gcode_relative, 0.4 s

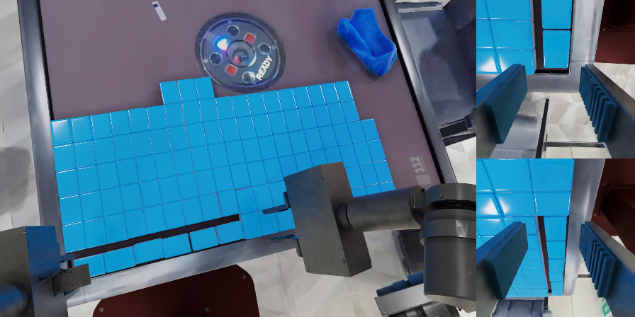R 357 -204 124, -1 31 -95, -100 -3 0, 41. L 343 137 117, 1 0 -100, -100 -5 -1, 41. Camera 386 -45 653, 18 -21 -96, -18 -97 18

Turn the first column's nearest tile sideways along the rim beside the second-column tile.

M2
